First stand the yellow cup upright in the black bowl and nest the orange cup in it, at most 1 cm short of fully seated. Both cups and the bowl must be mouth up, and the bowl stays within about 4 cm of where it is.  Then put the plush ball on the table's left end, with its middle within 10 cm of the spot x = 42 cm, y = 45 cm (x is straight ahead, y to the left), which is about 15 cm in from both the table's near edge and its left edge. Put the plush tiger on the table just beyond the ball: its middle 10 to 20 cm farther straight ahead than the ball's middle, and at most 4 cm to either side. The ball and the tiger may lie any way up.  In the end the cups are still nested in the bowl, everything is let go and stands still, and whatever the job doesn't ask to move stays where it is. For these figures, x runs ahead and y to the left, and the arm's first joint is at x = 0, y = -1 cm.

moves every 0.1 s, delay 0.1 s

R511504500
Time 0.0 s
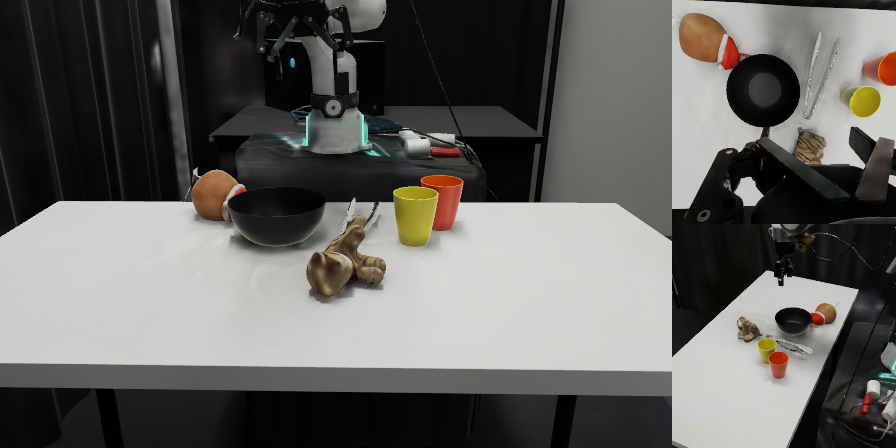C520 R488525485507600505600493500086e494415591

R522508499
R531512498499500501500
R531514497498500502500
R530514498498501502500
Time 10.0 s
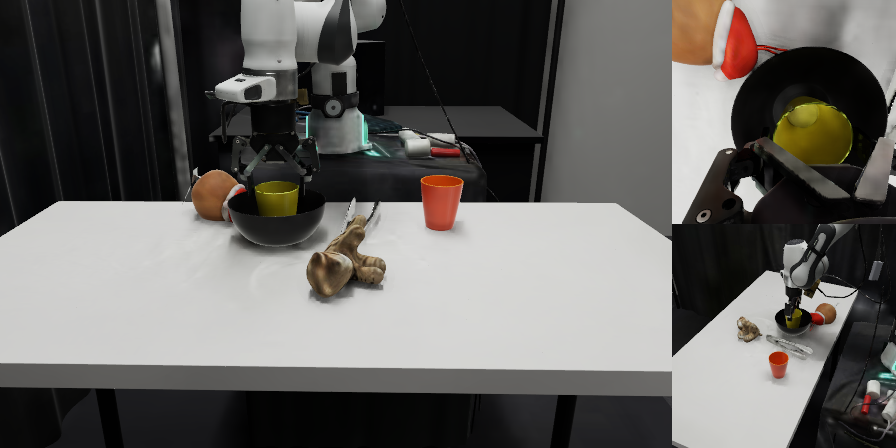C520 R473576489500600500600500499086e488425566

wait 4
R500490500
R500480500
R504471502
R508471505
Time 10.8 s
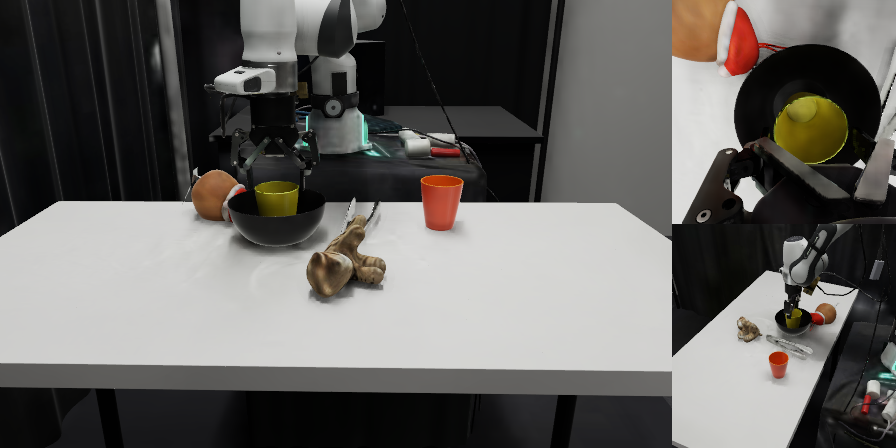C520 R473569488500600500600500500086e489423569

R521480507
R530487507
R536493507500498501500
R533495508
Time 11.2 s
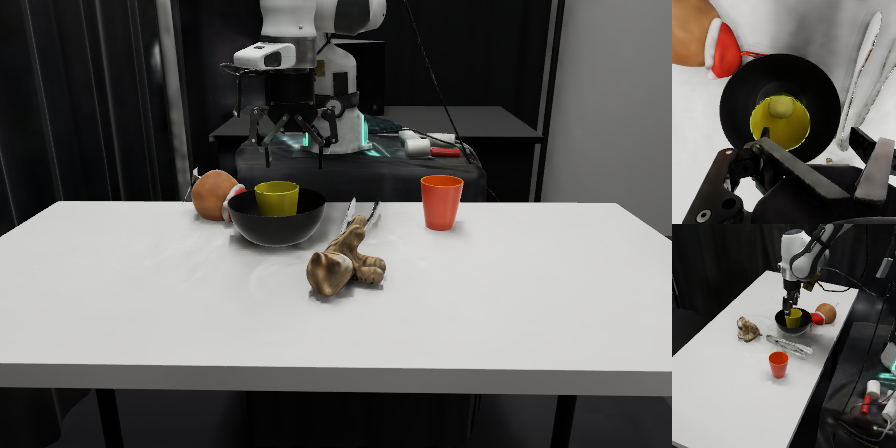C520 R485563490500600500600500501086e492420576

R532497508500499501500
R532498507500498500500
R533499507
R533499507
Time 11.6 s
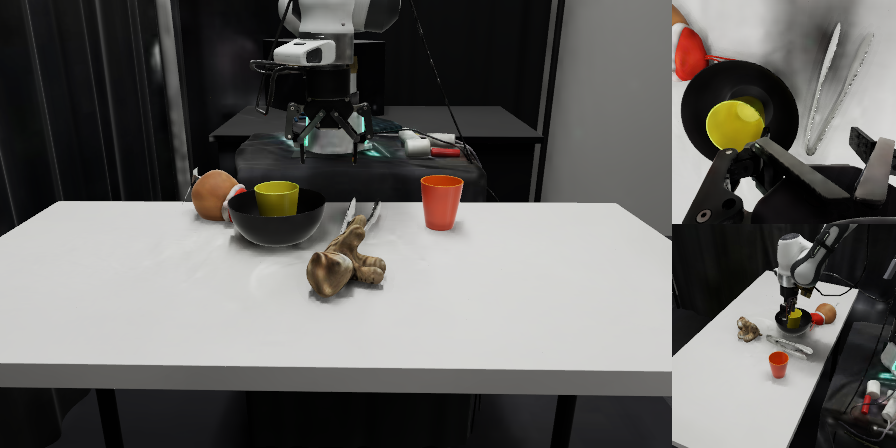C520 R499562493500600500600500504086e495419579

R534498508500499501500
R534498507
R532498507500499501500
R532499507
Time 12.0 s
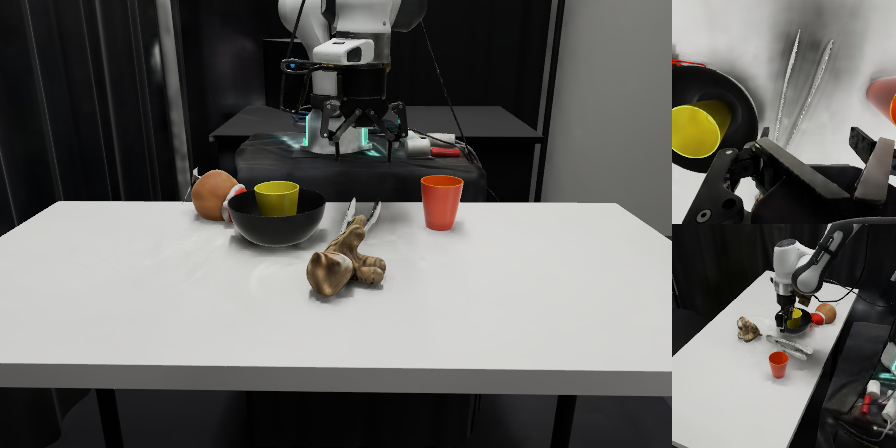C520 R514562495500600500600500506086e498418580

R532499508500499500500
R533499508
R533499507500498500500
R533499506
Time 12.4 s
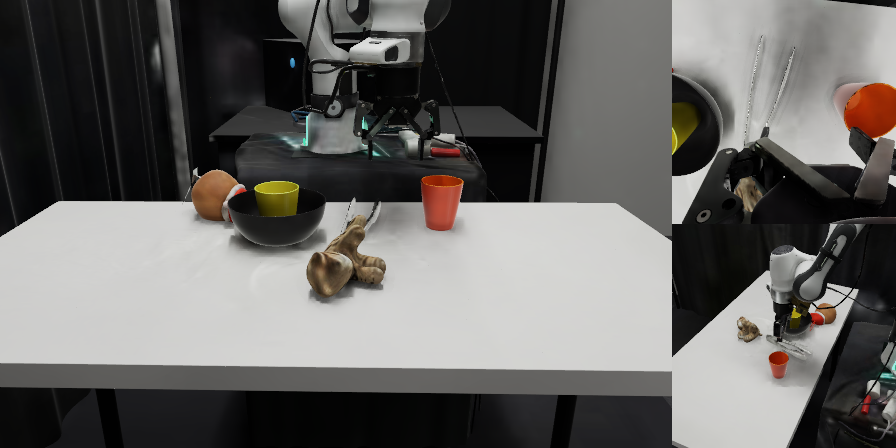C520 R528562498500600500600500508086e501418580

R518500503
R515501503500499501500
R516502503
R522502504
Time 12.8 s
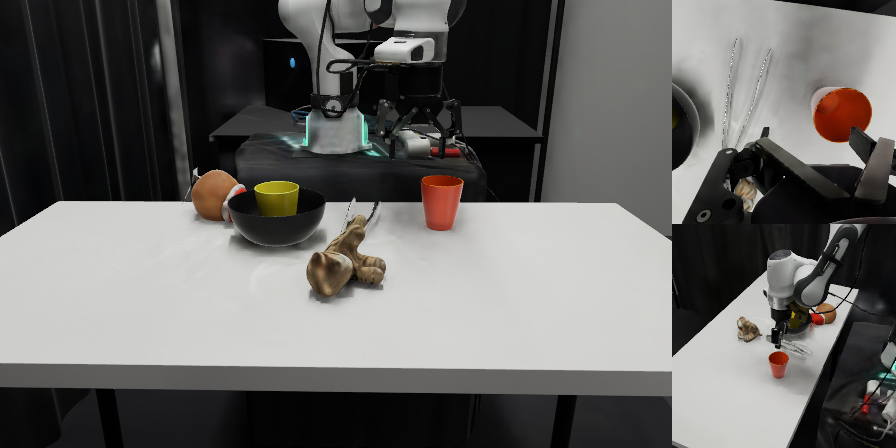C520 R536562500500600500600500509086e503418580

R512501502
R505502500
R507503501
R511503502
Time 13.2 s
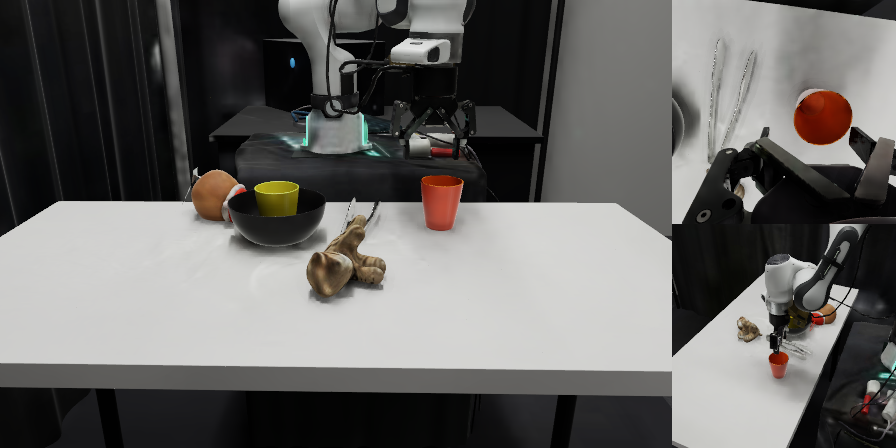C520 R542563501500600500600500510086e505419579

R509502501
R505501500
R504504501
R504506501
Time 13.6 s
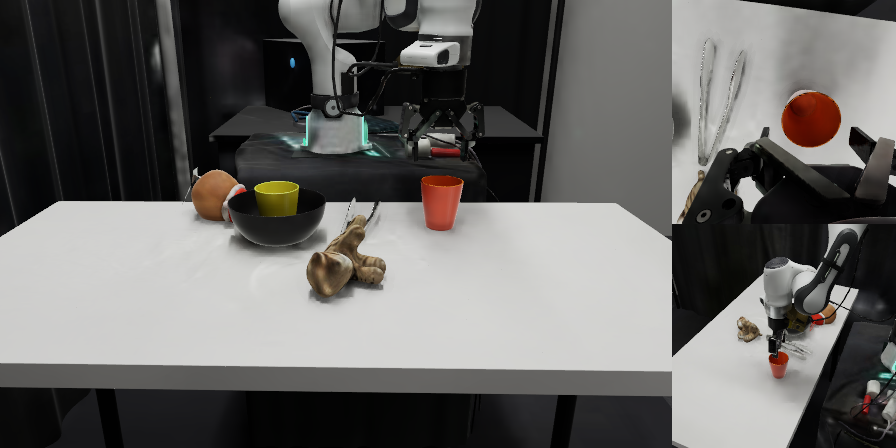C520 R545564502500600500600500510086e506420577

R504506500
R502503500
hold
hold
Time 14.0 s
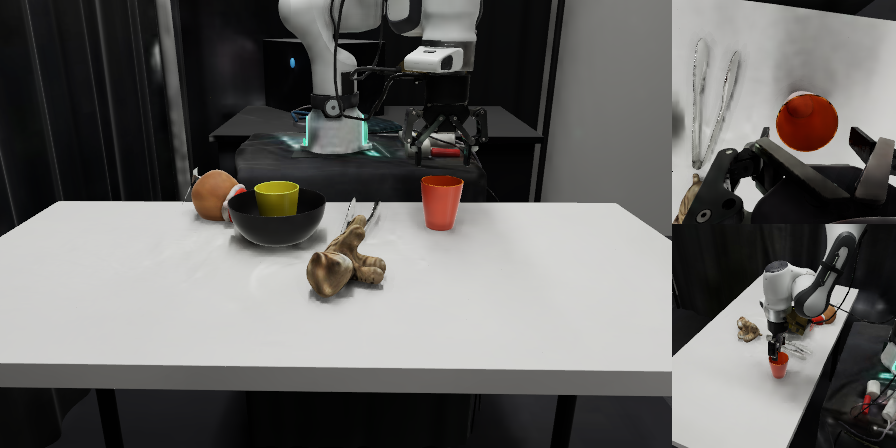C520 R546566502500600500600500510086e506420576

hold
hold
R500503500
R500507500
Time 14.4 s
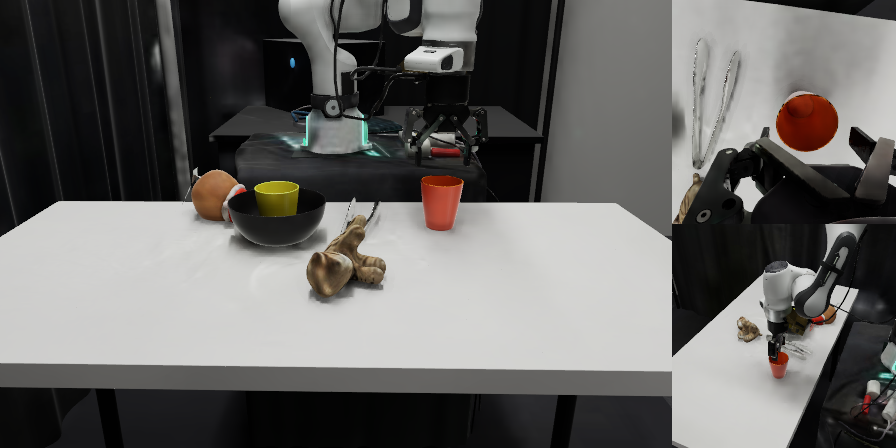C520 R546566502500600500600500510086e506421575

R501517500
R501524499
R500522499
R500515498
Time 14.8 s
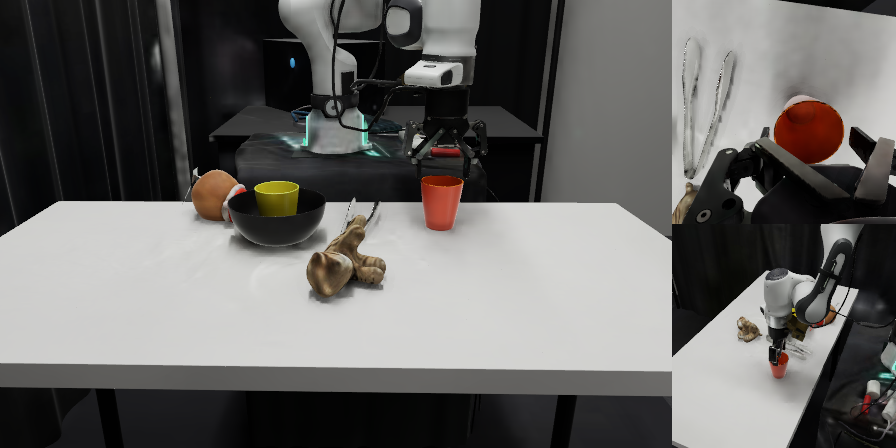C520 R547574502500600500600500510086e507423571

R500505499500499500460
R500501499501499500460
R499500499501500500460
R499500500500500500460
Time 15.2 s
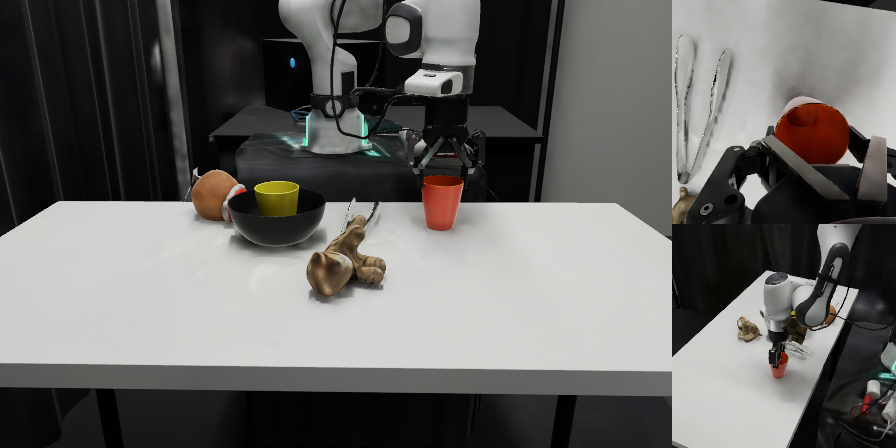C520 R546575502500600500600500510077e508424569

R500501500500500500460
R500501500500500500460
hold
hold
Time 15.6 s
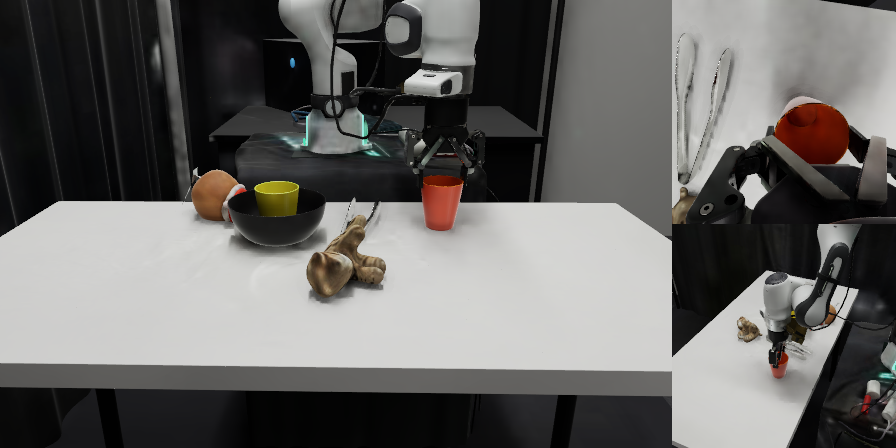C520 R547575502500600500599500510077e507423571

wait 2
R500480500
R500460500
R500465501
R499488504
R500509502
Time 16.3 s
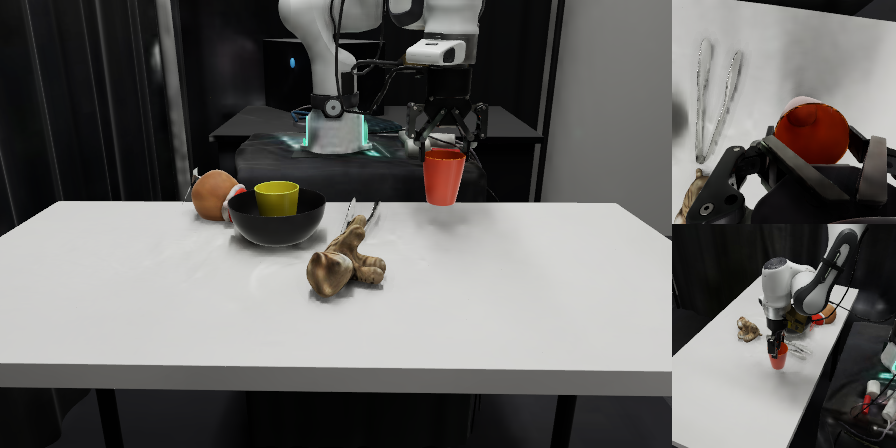C520 R546564502499600500600501510077e506420577

R500504498
R500496499
R499497501
hold
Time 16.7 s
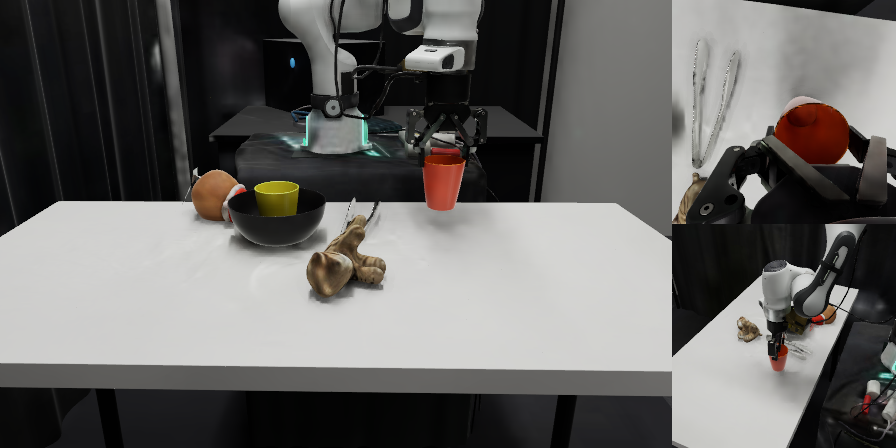C520 R546565502500600500600500510077e506420576

hold
hold
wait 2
R495491499
R490481498
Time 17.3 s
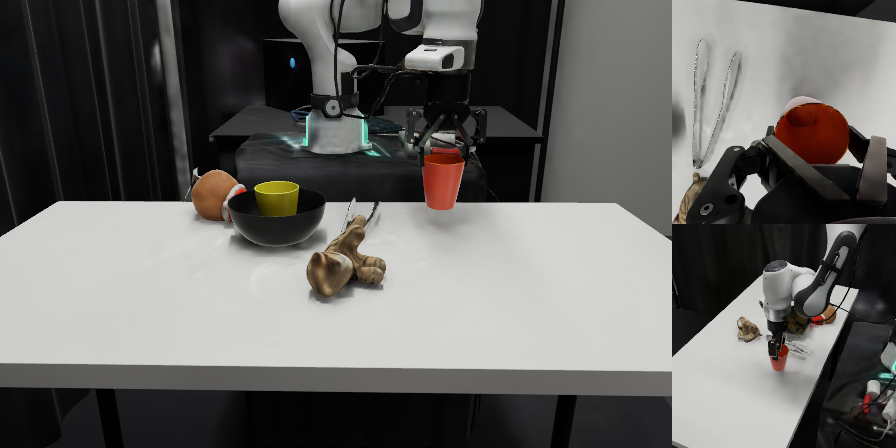C520 R546565501500600500599500510077e505420578

R481478498
R477483498
R471490497501496500490
R467490495501492500490
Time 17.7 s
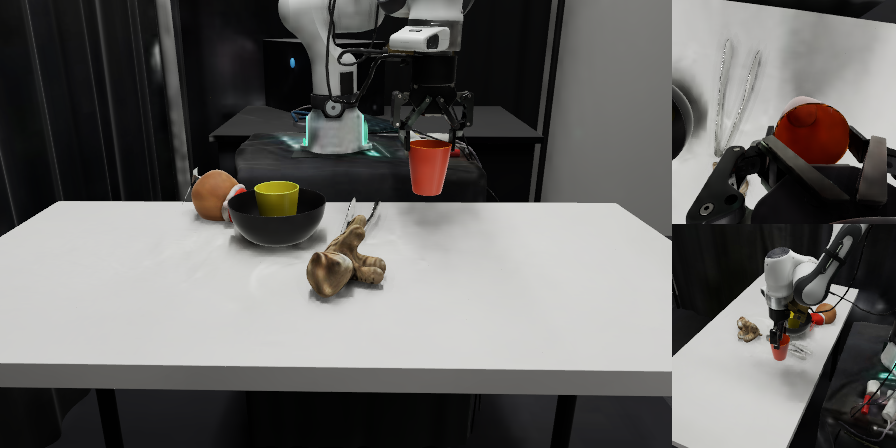C520 R536557500499600500599501513077e503417584

R466489495500492499490
R467491496500493499490
R468494497500494500490
R468494495501494500490
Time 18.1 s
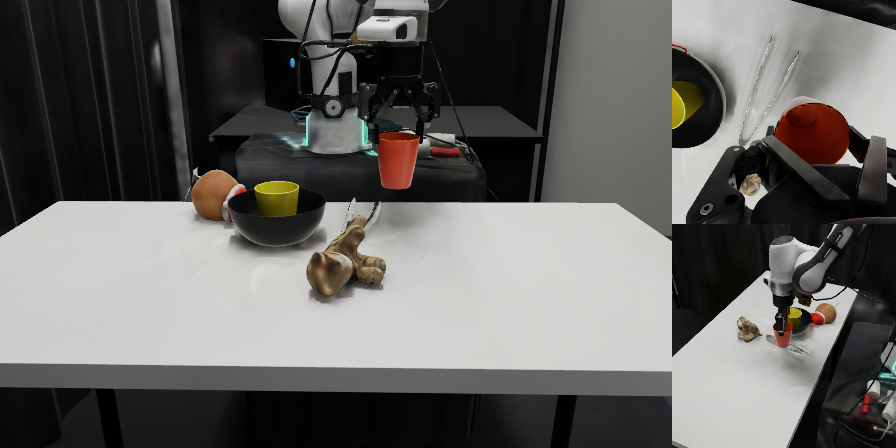C520 R522554497500600500597501524077e499416587

R467493495501494500490
R466492495500495500490
R467492495500495499490
R467493496500495499490
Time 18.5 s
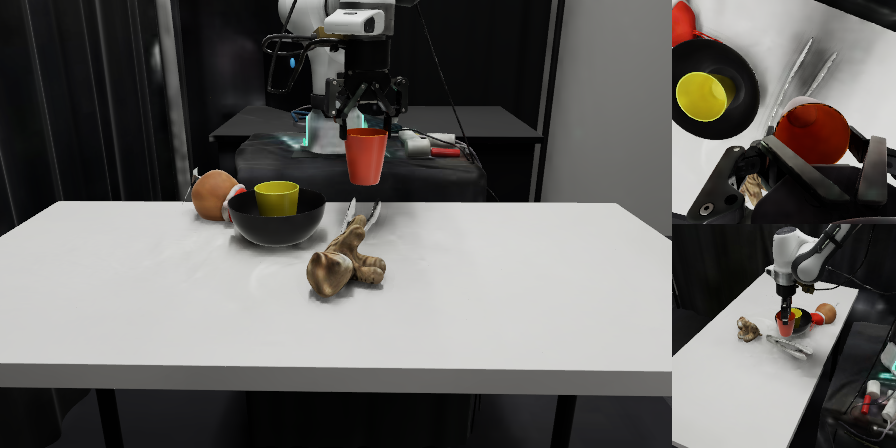C520 R508551495499600500595501532077e497416588

R467493495501495499490
R468493495500494500490
R468493494500494500490
R467494495500495500490
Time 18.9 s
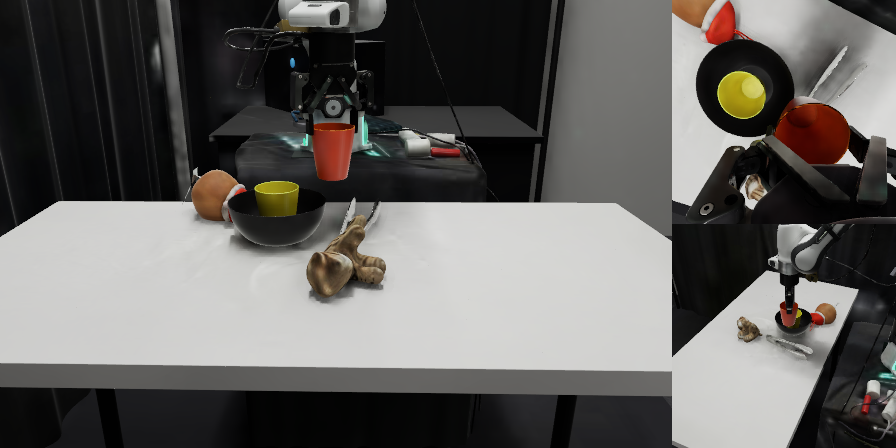C520 R493548492500600499592501540077e494416589

R466495495501494500490
R466496494501493500490
R466502493501494499490
R467507493500495499490
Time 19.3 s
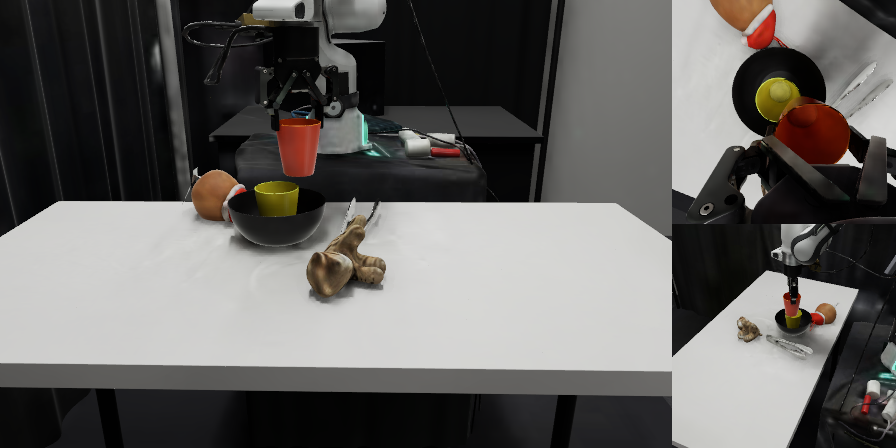C520 R479547490499600500588501548077e492416587

R480520496
R492530497
R501535498
R500528498
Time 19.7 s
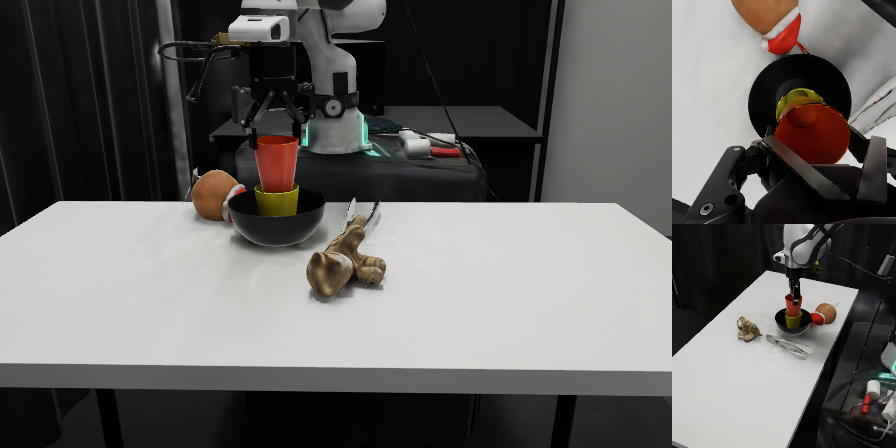C520 R473558489500600500587500550077e490419580

R500520499
R500515500
R500514499
R500513499
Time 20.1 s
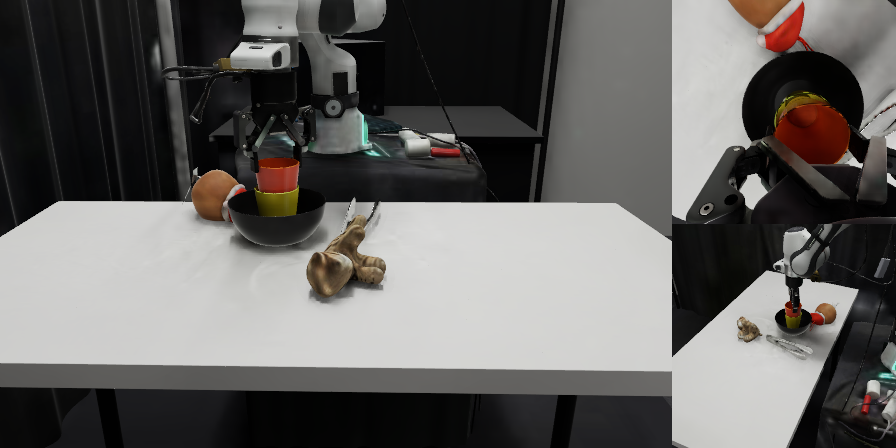C520 R473565489500600500587500550077e490421574

R500510499
R500506499
R500505499
R500506499
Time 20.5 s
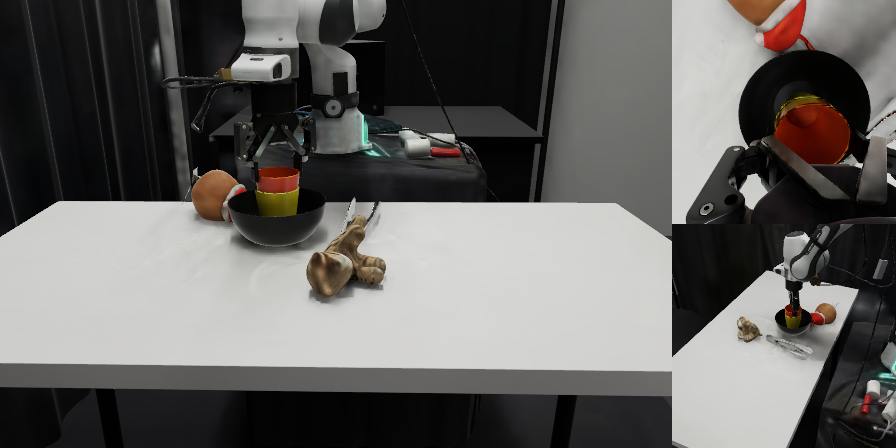C520 R473568489500600500587500550077e489423571

R500508499
R500506499
R500503499
R500502499
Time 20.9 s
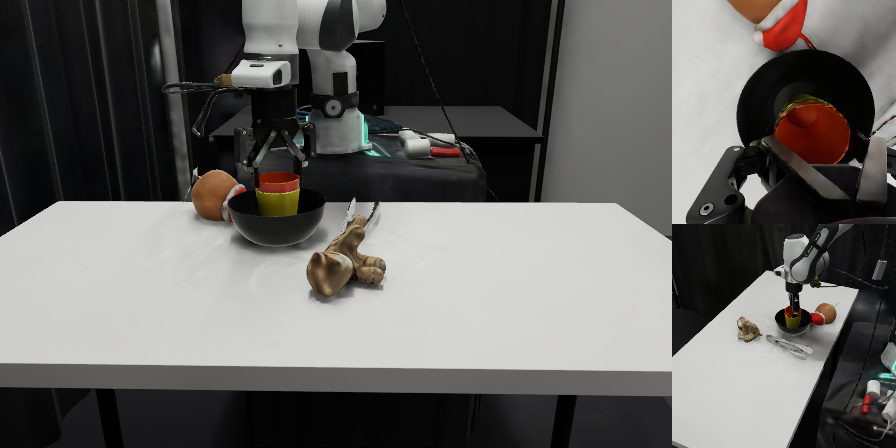C520 R473570489500600500587500550077e489423570

R500503499500500500514
R500503499500500500509
R500503499500500500509
R500502499
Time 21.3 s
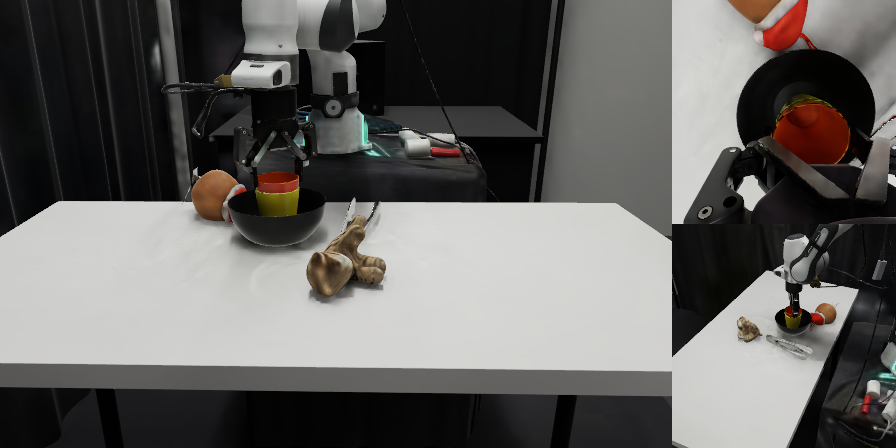C520 R473570489500600500587500550086e489423569

hold
hold
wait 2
R500488501
R499476502
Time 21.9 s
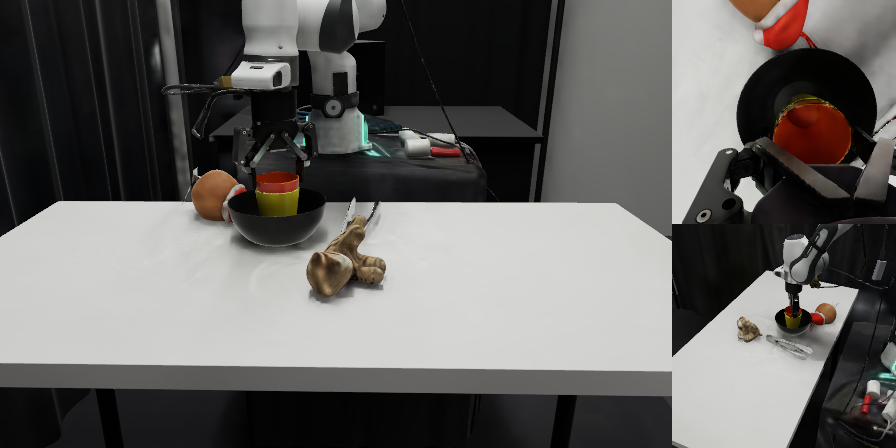C520 R473570488500600500587500550086e489423571

R492476510500497500500
R485487518501494500500
R478500524501488500500
R478501523500483500500
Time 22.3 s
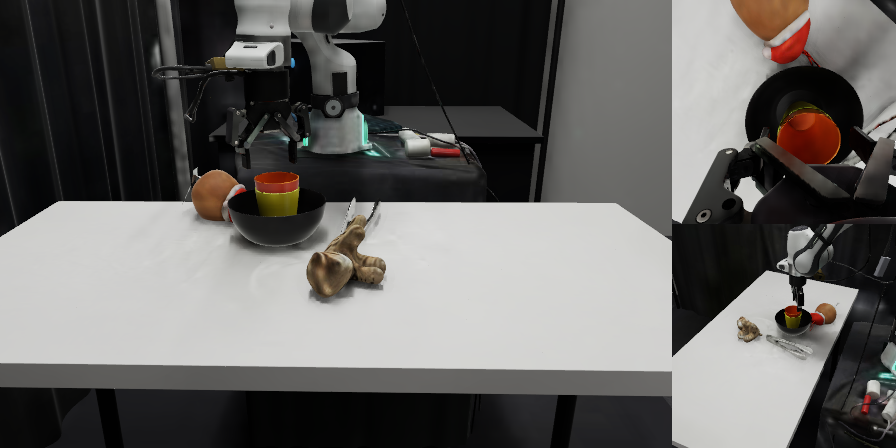C520 R468564494500600501581499559086e489420578

R478500525499483500500
R478501525499484500500
R486501516499490500500
R489501512500490500500
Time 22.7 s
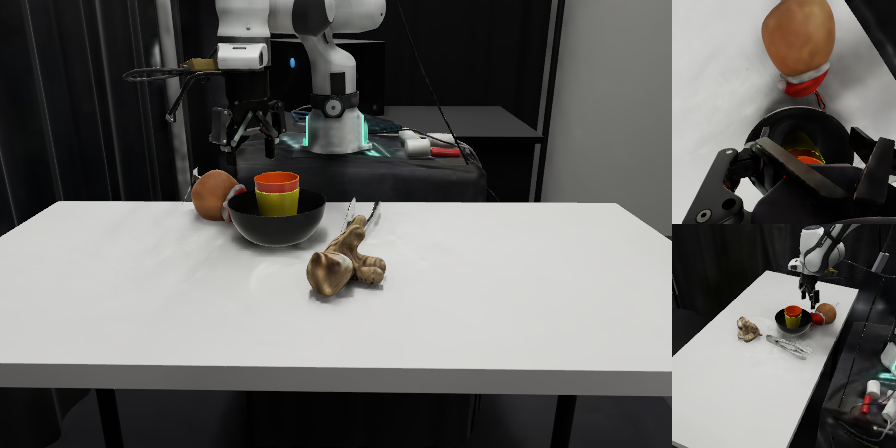C520 R459564503500600500566500575086e487418582

R490501513500486500500
R487500514500489500500
R489499511499494500500
R494500508500496500500
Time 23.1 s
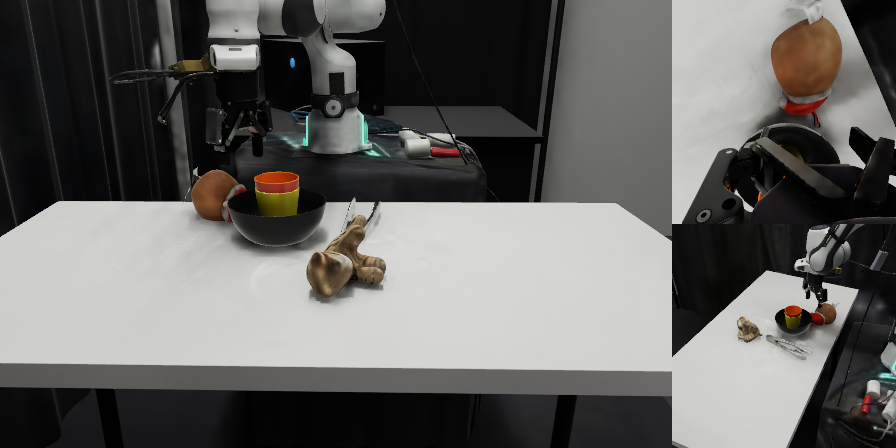C520 R455565508500600501554499584086e486418583

R494501508500497500500
R494500507499497500500
R495500505
R496500506
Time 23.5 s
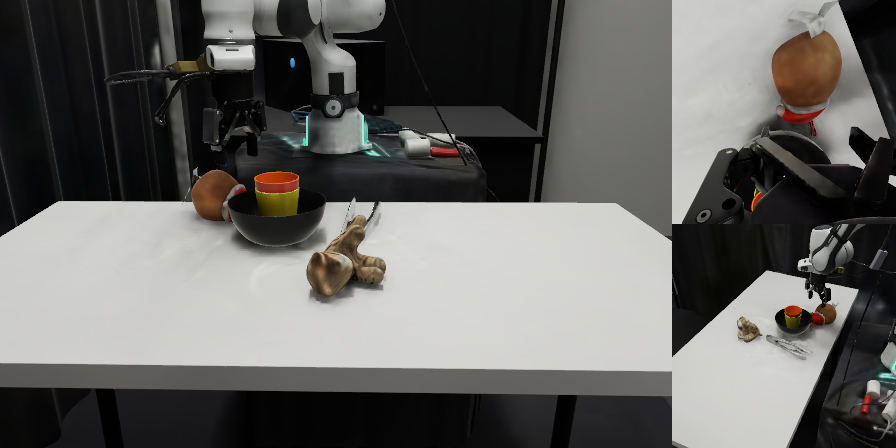C520 R452565510500600500550500586086e485418584

R495501505
R495501506
R497500504
R499499502
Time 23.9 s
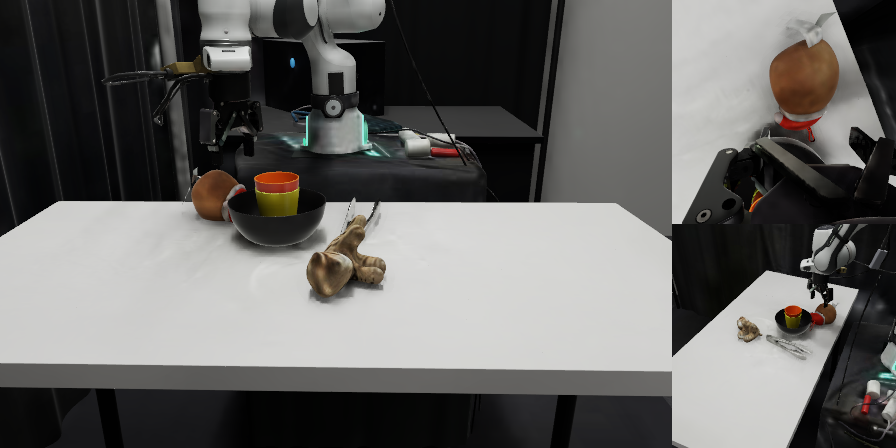C520 R451566512500600500550500586086e485418585

hold
hold
hold
hold
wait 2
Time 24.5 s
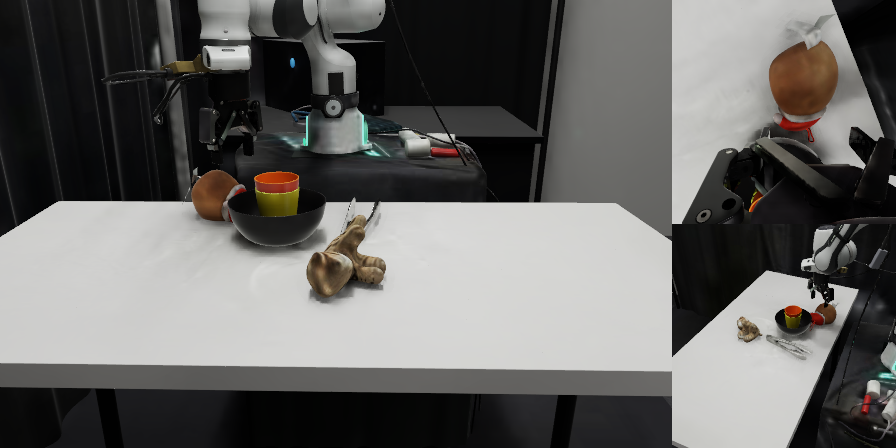C520 R451565512500600500550500586086e485418584

hold
R500507499500501500500
R500513499500503500500
R500522498
R499525498
R499530497
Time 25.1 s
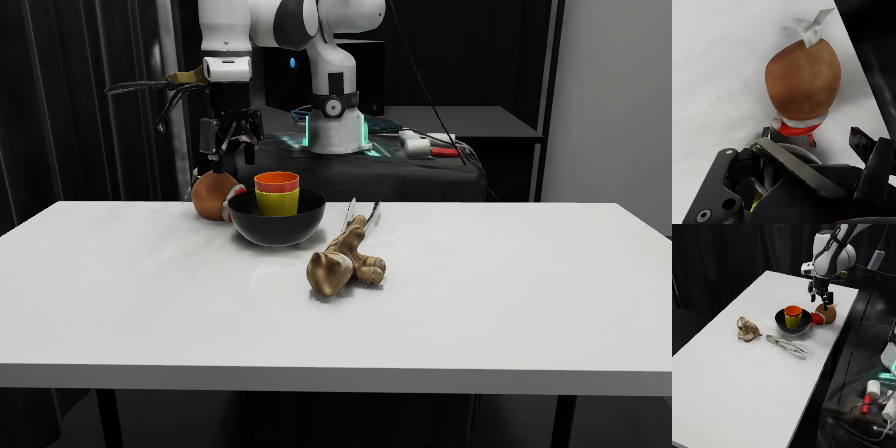C520 R451573512500600500553500585086e483420578

R499534498
R500532498
R500527498
R500517497
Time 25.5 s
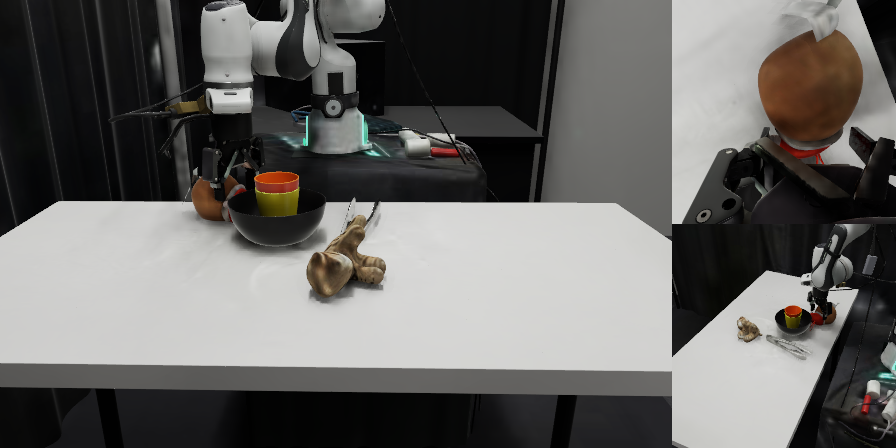C520 R451585512500600500553500585086e480426568

R500513498
R499507498500501500460
R500503499500501500460
R500501499500500500460
